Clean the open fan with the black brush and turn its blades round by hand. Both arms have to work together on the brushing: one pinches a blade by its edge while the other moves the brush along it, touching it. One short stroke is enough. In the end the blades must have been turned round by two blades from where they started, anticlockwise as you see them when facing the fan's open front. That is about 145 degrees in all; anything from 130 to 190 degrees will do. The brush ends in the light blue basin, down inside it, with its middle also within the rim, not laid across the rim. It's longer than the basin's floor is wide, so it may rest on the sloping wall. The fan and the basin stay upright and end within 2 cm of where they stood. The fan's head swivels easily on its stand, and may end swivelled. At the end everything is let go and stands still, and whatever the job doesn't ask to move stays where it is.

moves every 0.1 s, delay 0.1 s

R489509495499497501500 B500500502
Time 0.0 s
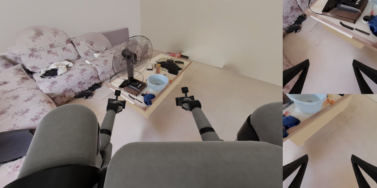C545 R589652384514564576598481498090e576603265 L450657383489566574598519497090e457603266

R480519489498495502500
R472526485498493503500
R474527484498493503490
R477524486498493503490
R477525486497494503500
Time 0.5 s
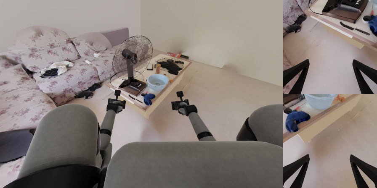C545 R576661379503566575599486509079e575604261 L450657383489566574598519497090e457603266

R476526485497494502496
R474526485498493503500
R474526485498493503500
R476526485497494503495
R475525485497493503495
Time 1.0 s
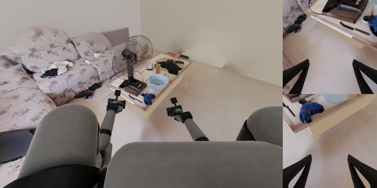C545 R564674372491569572597490521072e573605259 L450657383489566574598519497090e457603266

R474524486498493503500
R474524485498494503495
R474525485498494503495
R475523486498494503500
R484515491498496502500
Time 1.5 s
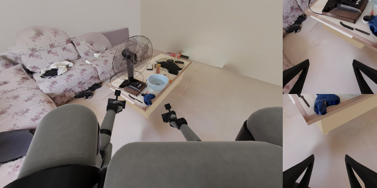C545 R551685365480570568595496532064e571606259 L450657383489566574598519497090e457603266

R487511494499497502495
R487510495500497502495
R486511493499497501500
R489508496499497501500
R491506497
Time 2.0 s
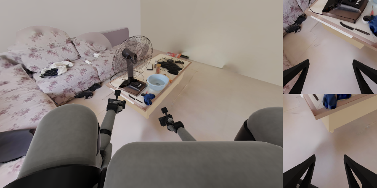C545 R545690362475571566593499537059e569606259 L450657383489566574598519497090e457603266

R494504499500498501500
R494503500
R494504499500498501500
R493504499
R494503499
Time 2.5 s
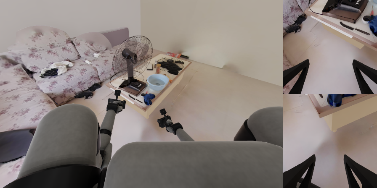C545 R543693360473571565592500539059e567606260 L450657383489566574598519497090e457603266

R496501500
hold
hold
hold
hold
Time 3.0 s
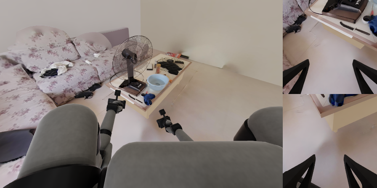C545 R541694360472571565592500540059e567606260 L450657383489566574598519497090e457603266

hold
hold
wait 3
B505498505
B509496509
B514494512
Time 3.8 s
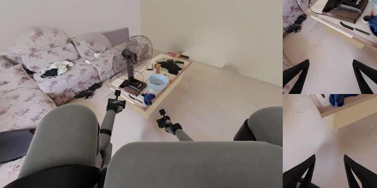C545 R541694360472571565592500540059e567606261 L450657383489566574598519497090e457603266

B517492514
B518491514
B518491514
B518491514
B518492514
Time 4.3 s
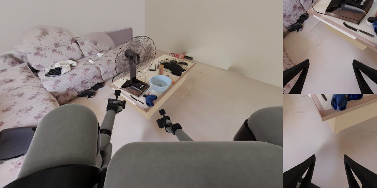C545 R541693360472571565592500540059e567606260 L450657383489566574598519497090e457603266

B518492514
B518492514
B518491514
B518491514
B518491515
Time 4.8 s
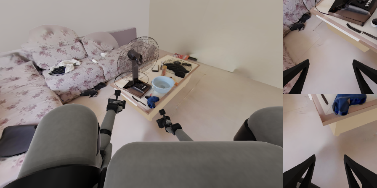C545 R541693360472571565592500540059e567606260 L450657383489566574598519497090e457603266

B518491515
B517491514
B517491514
B517491514
B518492514
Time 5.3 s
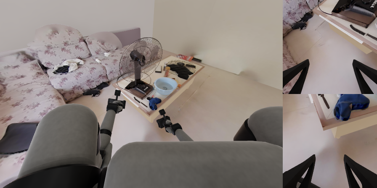C545 R541693360472571565592500540059e567606260 L450657383489566574598519497090e457603266

B518492514
B518492514
B518491514
B518491514
B518491515
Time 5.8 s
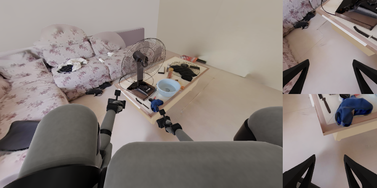C545 R541693360472571565592500540059e567606260 L450657383489566574598519497090e457603266

B518491515
B518491514
B517491514
B517491514
B517491514
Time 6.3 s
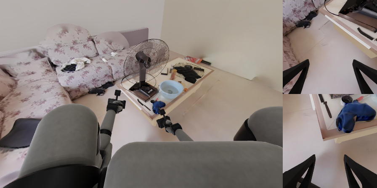C545 R541693360472571565592500540059e567606260 L450657383489566574598519497090e457603266

B518491514
B518491514
B518491514
B518491514
B518492514
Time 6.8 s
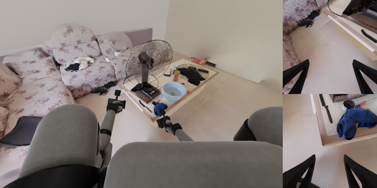C545 R541693360472571565592500540059e567606260 L450657383489566574598519497090e457603266

B518492514
B517491515
B517491515
B517491514
B518491514
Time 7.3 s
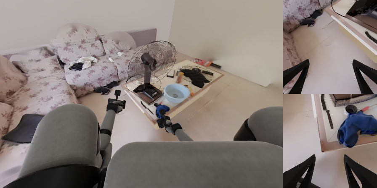C545 R541693360472571565592500540059e567606260 L450657383489566574598519497090e457603266

B518491514
B518491514
B518491515
B517491514
B517491514
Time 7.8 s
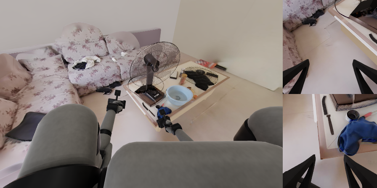C545 R541693360472571565592500540059e567606260 L450657383489566574598519497090e457603266

B517491514
B517491515
B518491515
B518491514
B518491514
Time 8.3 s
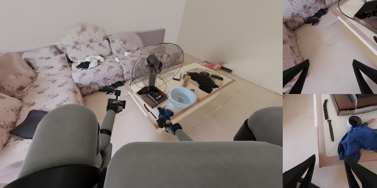C545 R541693360472571565592500540059e567606260 L450657383489566574598519497090e457603266

B518491514
B517491514
B517491514
B517491514
B517491514
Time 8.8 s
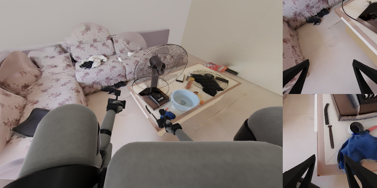C545 R541693360472571565592500540059e567606260 L450657383489566574598519497090e457603266

B518491514
B518491514
B518491515
B518491515
B517491515
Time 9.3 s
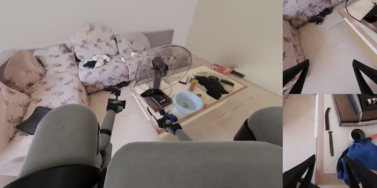C545 R541693360472571565592500540059e567606260 L450657383489566574598519497090e457603266

B517491514
B517491514
B517491514
B513493510
B508495505
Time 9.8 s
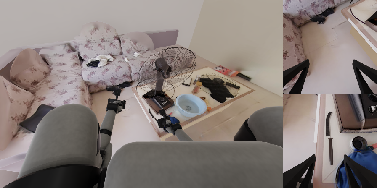C545 R541693360472571565592500540059e566606260 L450657383489566574598519497090e457603265

hold
hold
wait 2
R497512509500499500487
R493523518500499500487
R491519518499500501494
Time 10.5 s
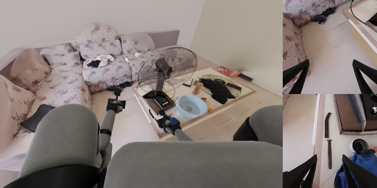C545 R543700362473572564592499540045e564605267 L450657383489566574598519497090e457603266

R485509519501499502495
R483508519502499502495
R488516513
R495520503 L498508497
R500520498 L499505497
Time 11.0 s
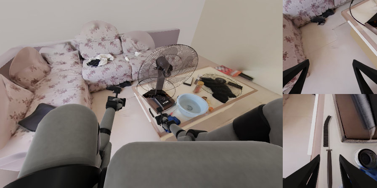C545 R537698370472570566592499540040e556597281 L451651383490566574598519497090e456602265

R500517498 L500497500
R500515499 L500493502
R501513500 L498495500
R500512500e487507503 L498496500
R491509500 L500496500
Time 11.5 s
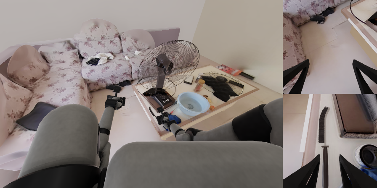C545 R542699370474571565592498539040e554597281 L450647382490567574598519497090e455603265

R487510500499498502500 L501497500
R495509498
R498507497
R499503498
L500497500
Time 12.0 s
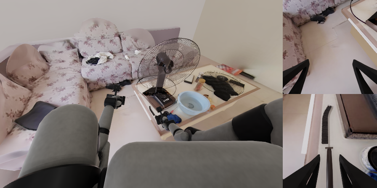C545 R537698370471571565592500540040e553597282 L451644382490567574598519497090e455602264

R501502499 L500498501
R502502499e497502498
R501502498
R500502498
R502503497e496501499
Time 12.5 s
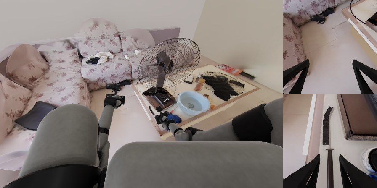C545 R536698371470570564591500542040e553597282 L451644382490567574598519497090e455602265

R503503498e496501500
R501502499e495500500
Re495500501
R496499501
R497500500
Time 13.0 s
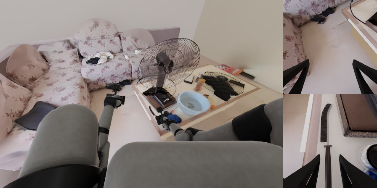C545 R537698370471571564591500541040e554597282 L451643382490566574598519497090e455602265

Re495500501
R502502500e495500501
R502501500e495500501
hold
R497500501
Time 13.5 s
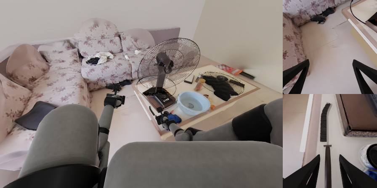C545 R537698370471571564591500541040e553597282 L451643382490566574598519497090e455602265

Re495499501
hold
R496499501
R497499501
hold
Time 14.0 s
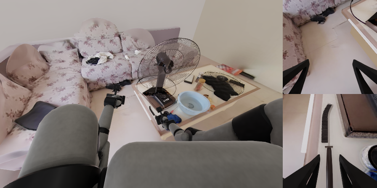C545 R536698370471571564591501541040e553597282 L451643382490566574598519497090e455602265

R504502500
R504502499
hold
R496500500
hold
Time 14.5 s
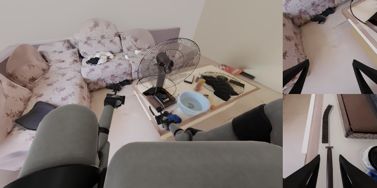C545 R537698370471571564591500541040e553597281 L451643382490566574598519497090e455602265

hold
hold
R502506498500501500495
R502510497500501500495
R502510497500501500463
R502506498500501500466 L498501500
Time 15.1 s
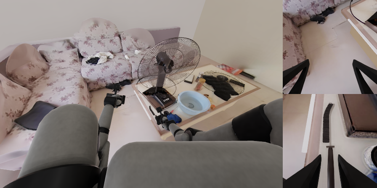C545 R538699369472571564592500540019e553597281 L451642383490567574598519497090e455602265

R498501500501500501482 L498501499
R498500500500500500488
R498501500500500500488
R499501500500500500488
R513489507501501498490 L517485500502503502500
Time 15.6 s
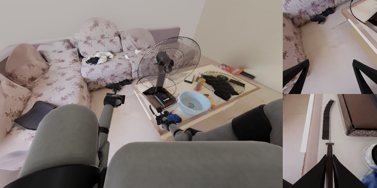C545 R538699370472571565592500539013e555599278 L451642382490566574598519497090e455602265

R498484500500498500490 L517485501502503502500
R501474495e528523456 L529478503504505502500e510505499
R511467485501500499490 L535473501504505503500e513506499
R515461481505501499490 L549464503506508502500
R515457482508502499490 L549464503506508502500
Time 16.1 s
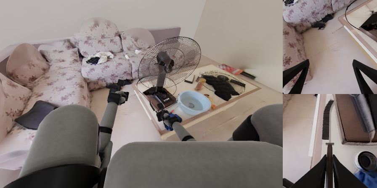C545 R539680370471566569591498541013e565606262 L465628383494561579596524489090e457603265

R515457484509503500490 L541463503506506504500
R514459489512503500490 L543459505507506504500e514500510
R514461492513503500490 L544459505506507504500e516499512
R514464496515504500490 L545461505506507503500
R513464500517504500490 L545459505507507503500
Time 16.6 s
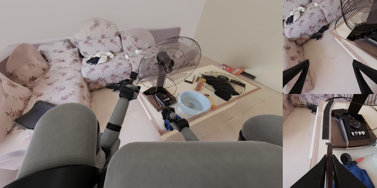C545 R546658366475549583593490534013e573608245 L486610384499553585593533481090e462602269

R510468502518503500490 L543458504507507503491
R510469503518503500490 L542458504506507503491
R511470503518504500490 L543458505507507504486e517492520
R510468503519503500490 L544457505507507504491e520491520
R510469505519503500490 L546459503506507502486
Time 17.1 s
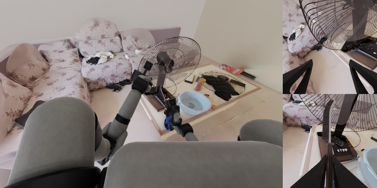C545 R551640367480519596595481524013e572609239 L506590385506543590587541474070e467597278

R510472506518504500490 L545459504506507503490
R506479507515504500490 L539464503506506503485
R503481510514503501490e484504510 L533468503505505503491
R502482511512502501490e483504512 L527475502504504503500
R501487509508501501490 L519482501503503502500
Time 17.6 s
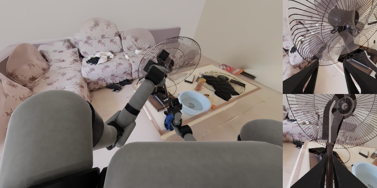C545 R554630371486493599596476512013e568610241 L524575387513537592582548469050e473591287

R498490508506500500490 L516485500503502501491e512497505
R500491508507501499490 L516487500502502501491e512497504
R500491508507501500490e486502510 L520488499501504500495
R500492508505501500490e484502508 L515490500502503501500
R498494506504501501490 L512491500
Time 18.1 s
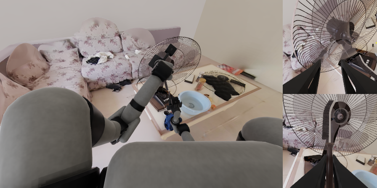C545 R555626374488483598596474508013e564610246 L529568387515534593581550469041e477588290

R497496504503500501490 L512493499
R499496504503500500490 L511492499502502501500
R499494505504500500490 L510492499
R500495505503500500490e490501507 L510493499
R501495505503501500490e488501505 L509493500501502500500
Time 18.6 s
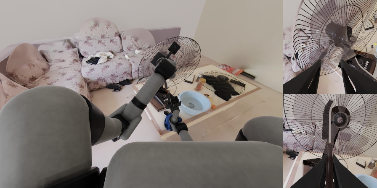C545 R554624375488479597596474506013e561610248 L533566387516533593580551468041e478586292

R499497503 L508495499
R497501501 L506498499
R498500500 L505499499
R498499500 L505499499
R498499500 L505499499
R498499500 L505499499
L504499499
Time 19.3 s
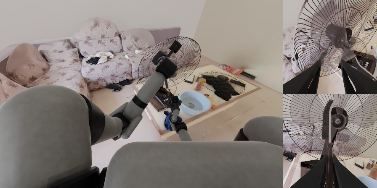C545 R554624376489477597597474505013e559610249 L534565387517533593579552468041e478586292

L502500499
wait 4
B502495498
B503490496
B505485494
B505482493
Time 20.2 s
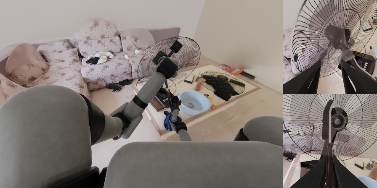C545 R554623376488477597597474505013e559610249 L534565387517533593579552467041e479586292

B506481493
B506481493
B506481493
B505481493
B505481493
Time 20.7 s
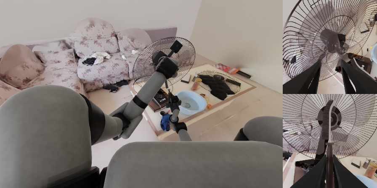C545 R554623376488477597597474505013e559610249 L534565387517532593579552467041e478586292

B505481493
B505482493
B505482493
B505482493
B506481493
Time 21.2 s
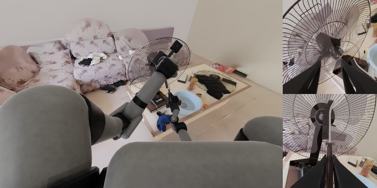C545 R554623376488477597597474505013e559610249 L534565387517532593579552467041e479586292

B506481492
B506481492
B506481492
B505481493
B505481493
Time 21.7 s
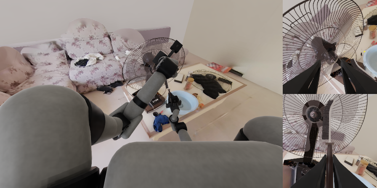C545 R554623376488477597597474505013e559610249 L534565387517532593579552467041e478586292

B505481493
B505481493
B506482493
B504486495
B503491497
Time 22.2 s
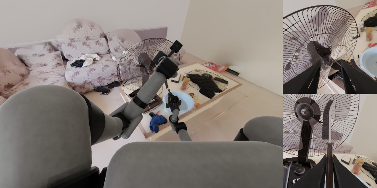C545 R554623376488477597597474505013e558610249 L534565387517532593579552467041e478585292

B502495499
hold
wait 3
R498500507 L501504515501500501500
R495498514 L502506530
R494496516500500499490 L500507532
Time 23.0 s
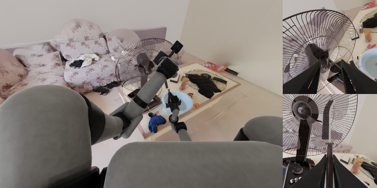C545 R553624378488478597596474506013e558610251 L535567393517532593578553467041e479584293

R495494517 L502502528
R495497516 L505502524502501500500
R495499514e488498514 L502502523
R497498511500502499490e488499510 L502502515
R498499509 L502499512500499499496
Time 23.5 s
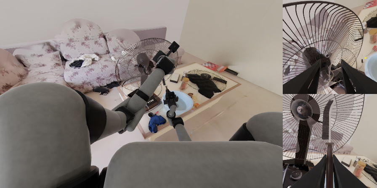C545 R550622385488478597596473506013e556609258 L537570404517532593578554467041e483580297

R498498509 L502500512
R500499508 L500500512
R501497507 L500500509
R501498506 L500499508
R501498506 L500499508
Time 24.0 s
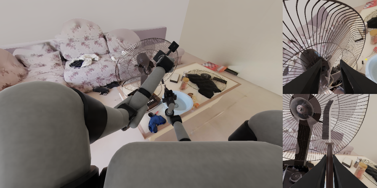C545 R548622388487478597596472507013e554608261 L538571408518532593578553467037e485578298

R502498506e492499505 L499499509
R502498506e491499505 L500499508
R500499504 L499498505501500500464
R498500501 L499497502501500500464
L498497501501499500479
